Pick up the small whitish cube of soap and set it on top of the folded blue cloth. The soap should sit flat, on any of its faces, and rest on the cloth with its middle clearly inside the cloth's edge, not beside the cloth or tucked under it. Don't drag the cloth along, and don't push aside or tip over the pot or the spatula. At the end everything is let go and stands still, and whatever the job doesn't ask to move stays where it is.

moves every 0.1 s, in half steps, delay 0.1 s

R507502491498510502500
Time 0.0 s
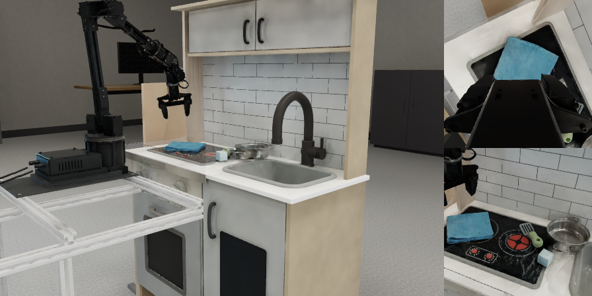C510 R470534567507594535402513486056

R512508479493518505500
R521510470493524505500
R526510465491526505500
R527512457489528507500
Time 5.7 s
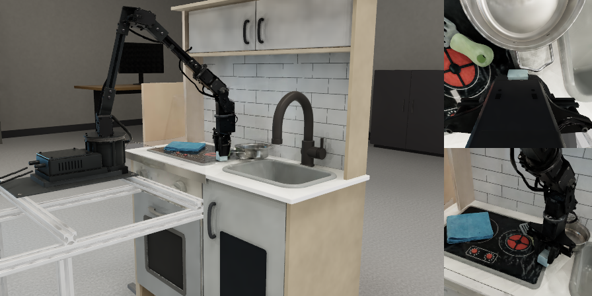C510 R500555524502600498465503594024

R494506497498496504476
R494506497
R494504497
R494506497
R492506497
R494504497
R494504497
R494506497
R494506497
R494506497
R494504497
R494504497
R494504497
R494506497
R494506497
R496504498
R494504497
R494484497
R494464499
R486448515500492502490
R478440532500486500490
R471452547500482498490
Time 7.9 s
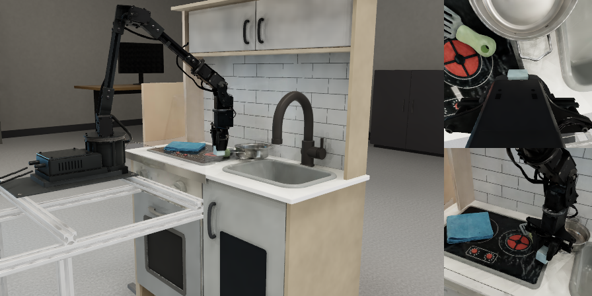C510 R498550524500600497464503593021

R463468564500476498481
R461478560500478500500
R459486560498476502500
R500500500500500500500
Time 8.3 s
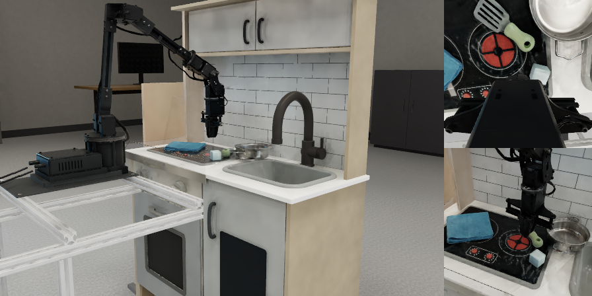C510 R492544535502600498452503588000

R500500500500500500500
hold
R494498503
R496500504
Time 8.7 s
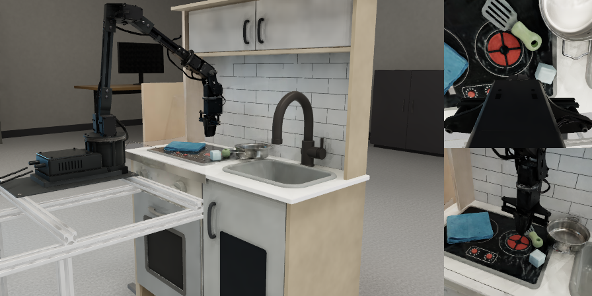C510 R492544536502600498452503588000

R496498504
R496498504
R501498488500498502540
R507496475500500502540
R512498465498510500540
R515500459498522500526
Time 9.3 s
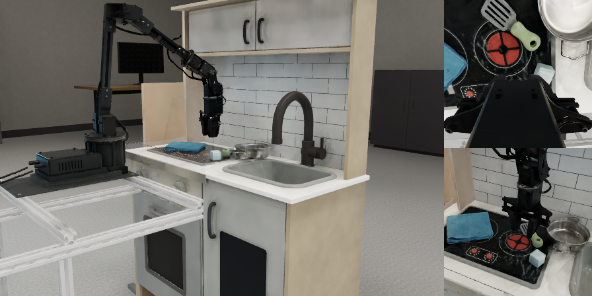C510 R493544535502600498452503588035

R512510463500528502513
R508518465498530502505
R503530472498526504500
R502536482498522502500
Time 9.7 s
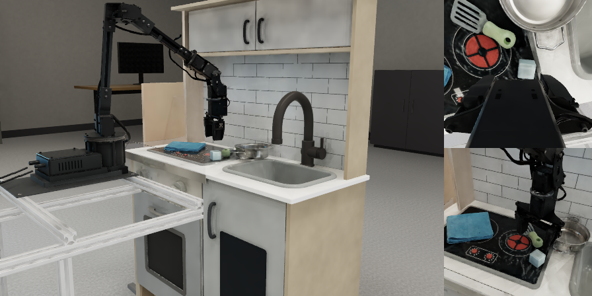C510 R494545528501600498468503595054

R499528488498514504500
R497524494
R496524496
R496526496
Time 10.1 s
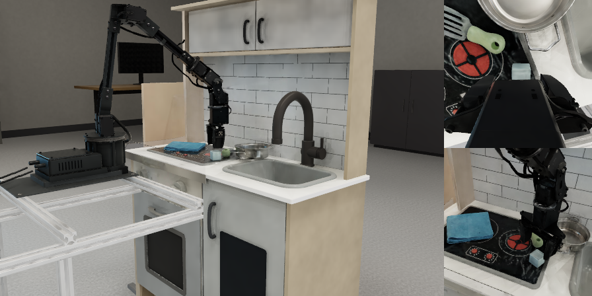C510 R494550527501600497476503597054

R496522496
R496520496
R496518498
R496518496
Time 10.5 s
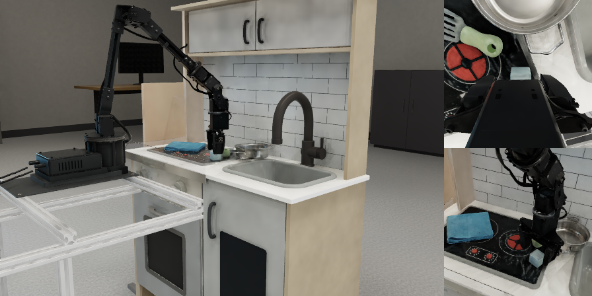C510 R495553527500600497476503597054

R496516498
R496512498500500502460
R496506498500500502460
R496504498500498500460
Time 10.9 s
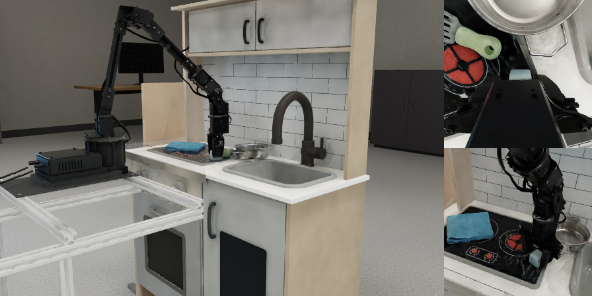C510 R494556527500600497476503597033

R496504498498498502476
R496504498500500502476
R496504498500500502476
R496504498
R496504496
R496504496
R496502498
R498504498
R496504496
R496502498
R496502498
R496504496
R496504498
R498504498
R498504496
R496504498
R496484498
R496464498
R490450513500492500490
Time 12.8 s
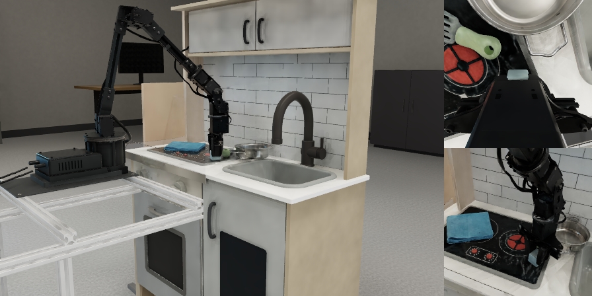C510 R494555526500600497476503597024

R481440526500488500490
R473450547500482498490
R465466564500478498490
R465478558500478500490
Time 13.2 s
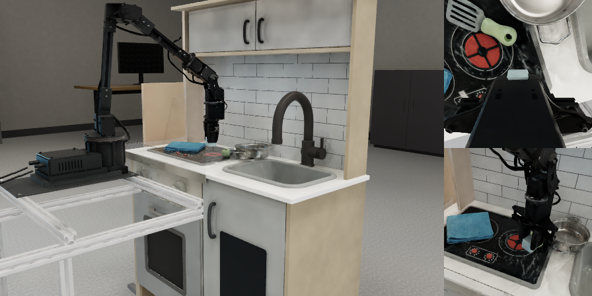C510 R491546531501600497471503596024

R467484557500478500490
R463488562500478502490
R456490567500476502490
R456494567498474500490
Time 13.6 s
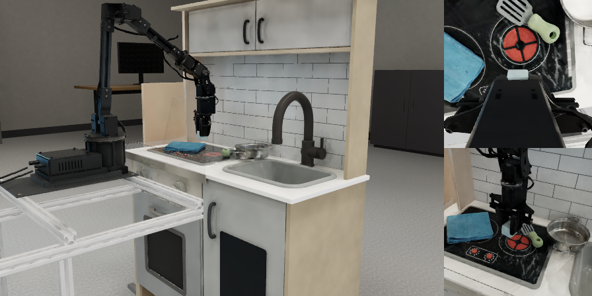C510 R485544542501600498459503591024

R456498567498474502490
R454500565498474502490
R456506566498474502490
R457510564498474502490
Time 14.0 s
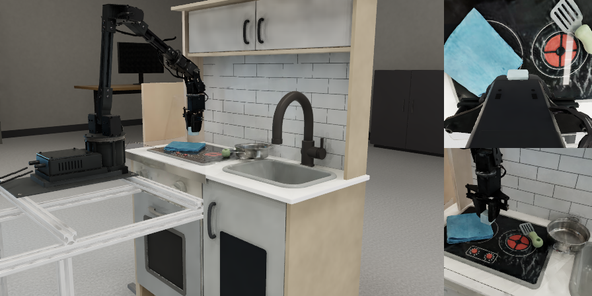C510 R479543555502600499445502584024

R464510548496478502490
R469516539498480502490
R476520532498480502490
R479522526498482502490
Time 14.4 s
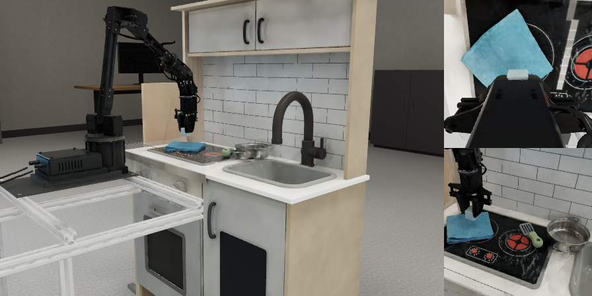C510 R474546564502600498435502576024

R484514520498486502490
R490514513498488500490
R495516507500490500490
R495518507500490500490
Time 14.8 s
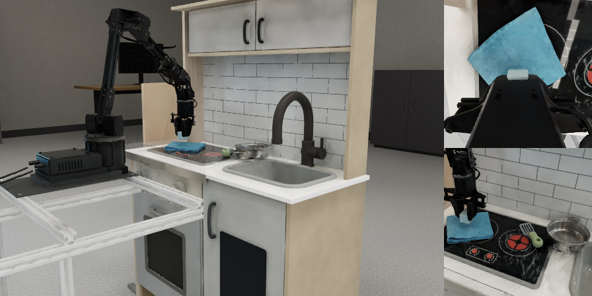C510 R472549567501600496430503572024

R495518506500490500490
R494516503498492500490
R496514504498494500490
R496516502
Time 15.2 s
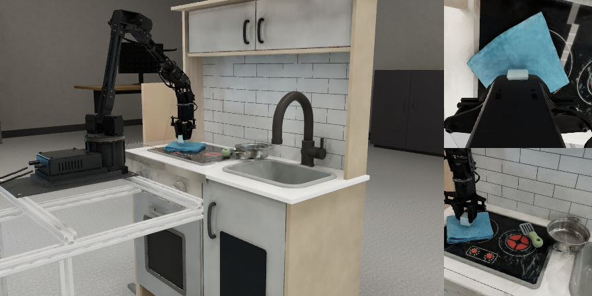C510 R472552568501600497428503569024

R496512502
R496506502
hold
R496502502
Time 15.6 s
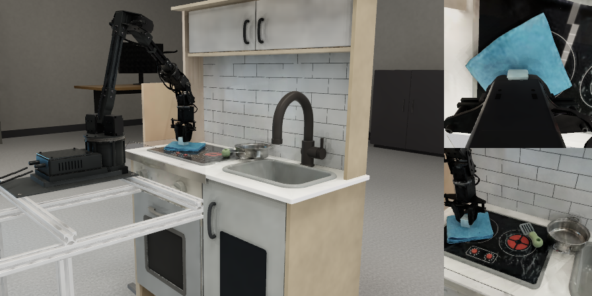C510 R472553568501600497428503569024

R496502502
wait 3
R498500500500498500521
R500502500500498500521
R500500500500498500518
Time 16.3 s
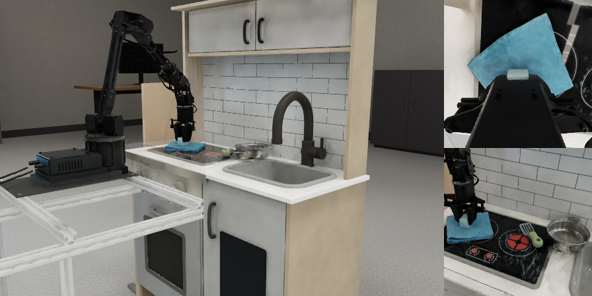C510 R472553569501600497427503568033

hold
hold
hold
hold
R498480498500500500512
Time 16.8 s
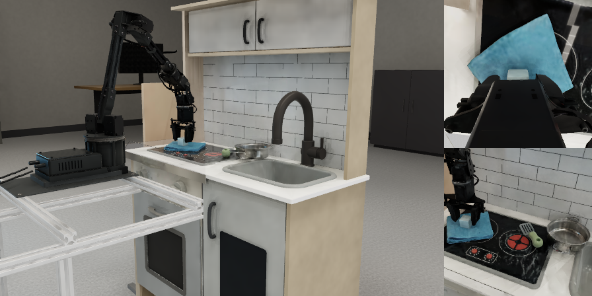C510 R472553569501600497427503568043

R498458498500500500512
R495434491502500500508
R490418481
R490424479
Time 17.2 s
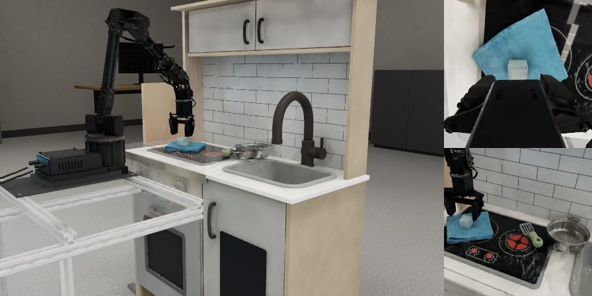C510 R470546567501600497426503568054

R487440474
R492468481
R497486490
R497498494
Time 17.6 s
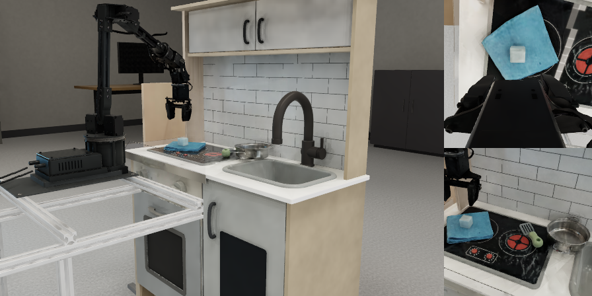C510 R469536565503600500426502567054

R498496496
R499498494
R499498494
R499498494
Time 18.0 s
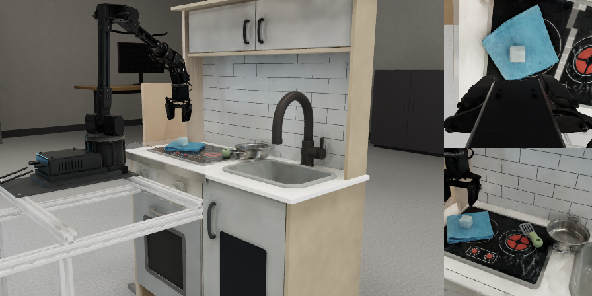C510 R469536565503600500426502567054

R498496496
R498498496
R499498494
R499498494
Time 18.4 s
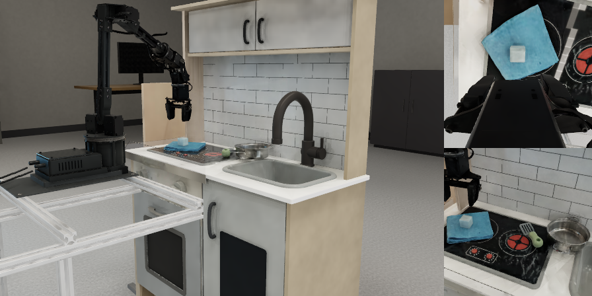C510 R469536565503600500426502567054

R498498496
R497498494
R499498494
R499498494
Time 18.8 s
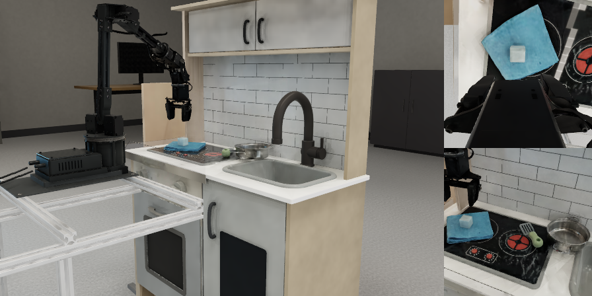C510 R469536565503600500426502567054

R499498494
R498496496
R499496494
R497498494
R498496496
R498496496
R498496496
R499498494
done
